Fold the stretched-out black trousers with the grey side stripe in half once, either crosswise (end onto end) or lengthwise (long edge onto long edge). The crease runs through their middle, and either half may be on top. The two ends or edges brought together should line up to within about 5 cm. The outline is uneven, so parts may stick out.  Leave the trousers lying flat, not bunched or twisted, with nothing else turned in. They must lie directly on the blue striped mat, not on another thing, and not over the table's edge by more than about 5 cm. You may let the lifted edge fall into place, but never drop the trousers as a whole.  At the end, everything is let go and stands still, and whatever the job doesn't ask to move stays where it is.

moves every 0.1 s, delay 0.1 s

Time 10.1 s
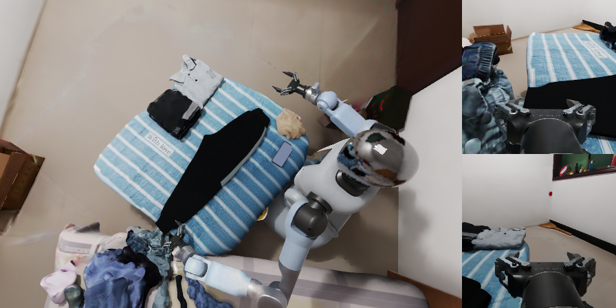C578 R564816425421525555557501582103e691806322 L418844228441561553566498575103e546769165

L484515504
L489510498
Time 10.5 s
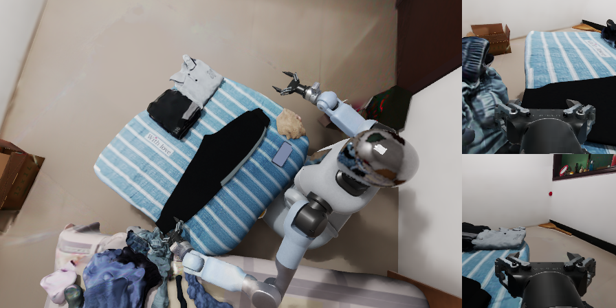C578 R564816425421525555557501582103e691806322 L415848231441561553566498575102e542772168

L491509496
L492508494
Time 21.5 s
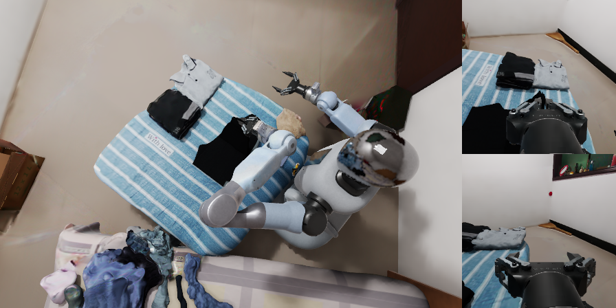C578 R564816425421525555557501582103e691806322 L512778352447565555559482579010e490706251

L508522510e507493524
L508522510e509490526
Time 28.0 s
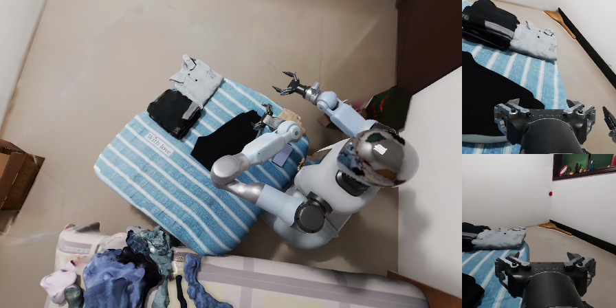C578 R564816425421525555557501582103e691806322 L535817374460571557551466579103e495741281

hold
hold
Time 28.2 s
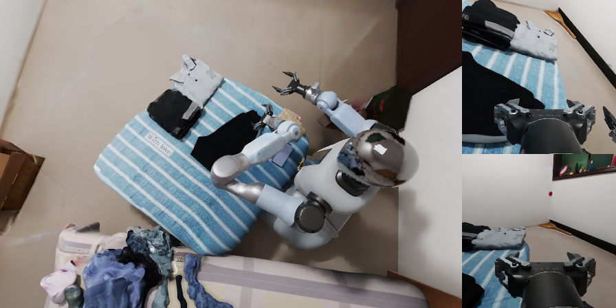C578 R564816425421525555557501582103e691806322 L535817374460572557551466579103e495741281

hold
hold
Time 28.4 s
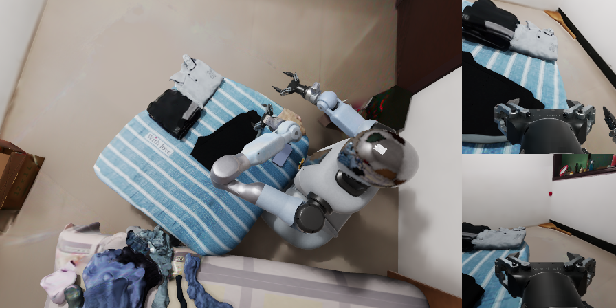C578 R564816425421525555557501582103e691806322 L535817374460572557551466579103e495741281

hold
hold
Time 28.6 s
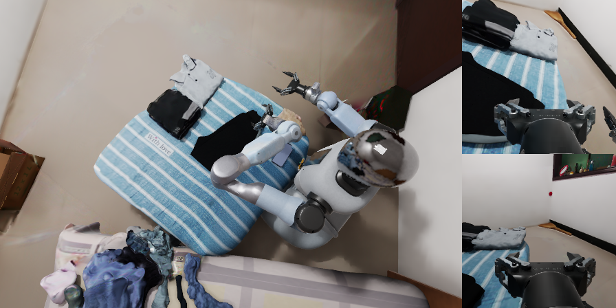C578 R564816425421525555557501582103e691806322 L535817374460572557551466579103e495741281

hold
hold
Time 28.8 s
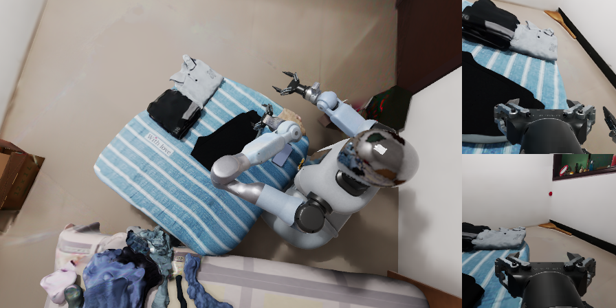C578 R564816425421525555557501582103e691806322 L535817374460572557551466579103e495741281

done
